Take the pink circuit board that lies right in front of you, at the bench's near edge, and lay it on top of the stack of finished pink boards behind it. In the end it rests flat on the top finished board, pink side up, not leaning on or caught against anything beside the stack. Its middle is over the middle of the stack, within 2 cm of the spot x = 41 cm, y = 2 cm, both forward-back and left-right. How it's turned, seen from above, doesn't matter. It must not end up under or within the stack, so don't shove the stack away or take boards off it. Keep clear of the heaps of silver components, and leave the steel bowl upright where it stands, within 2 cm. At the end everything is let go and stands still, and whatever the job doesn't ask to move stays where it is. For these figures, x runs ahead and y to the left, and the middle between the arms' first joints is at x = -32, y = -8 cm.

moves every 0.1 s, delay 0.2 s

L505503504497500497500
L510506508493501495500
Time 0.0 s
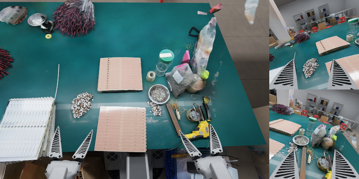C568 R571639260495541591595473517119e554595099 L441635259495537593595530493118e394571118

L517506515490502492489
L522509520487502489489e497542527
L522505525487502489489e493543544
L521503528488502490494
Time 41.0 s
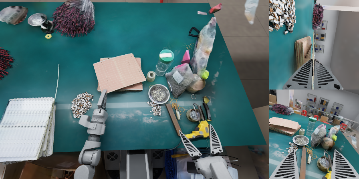C568 R571639260495541591595473517119e554595099 L462663315512505599493400506003e444634147

hold
hold
L500501500500500501514
L500501500500500501507
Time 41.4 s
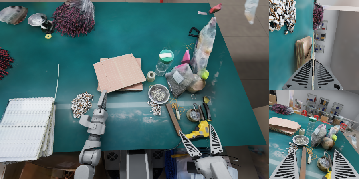C568 R571639260495541591595473517119e554595099 L462664315512505599493400506003e444634148

L500503500500500500526
L501506499500500500521
L500505499500500500533
L500503499500500500524
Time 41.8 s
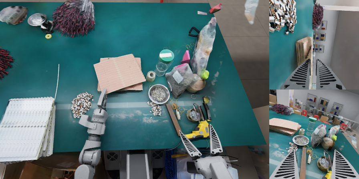C568 R571639260495541591595473517119e554595099 L462665315511505599493400506028e444634148

L499502498500500500533
L499502497500500500524
L498502487499500500520
L497502478499500500511
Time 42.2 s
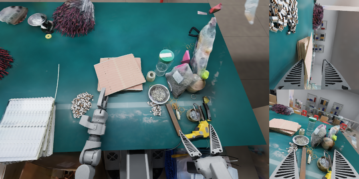C568 R571639260495541591595473517119e554595099 L462665315511505599493400505066e444634147

L497498469499500500506
L498494464
L499497475
L499485475
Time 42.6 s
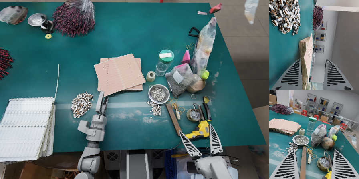C568 R571639260495541591595473517119e554595099 L461664306511505599494400506080e444632139

L498469469
L498473472
L499483479
L500493488
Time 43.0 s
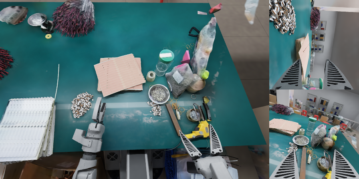C568 R571639260495541591595473517119e554595099 L461653294511505599494400505080e444627127

L500500495
L500502498
hold
hold
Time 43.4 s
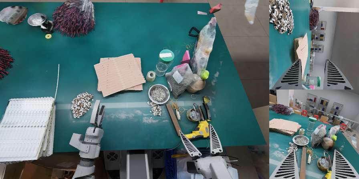C568 R571639260495541591595473517119e554595099 L460651291511505599494400506080e445624123

hold
hold
hold
hold
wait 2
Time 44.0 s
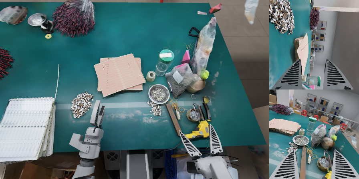C568 R571639260495541591595473517119e554595099 L461652291511505599493400506080e445624123

hold
hold
hold
hold
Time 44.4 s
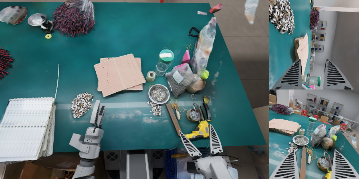C568 R571639260495541591595473517119e554595099 L461652291511505599493400506080e445624123

hold
hold
hold
hold
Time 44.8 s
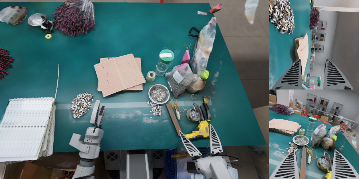C568 R571639260495541591595473517119e554595099 L461652291511505599493400506080e445624123

done
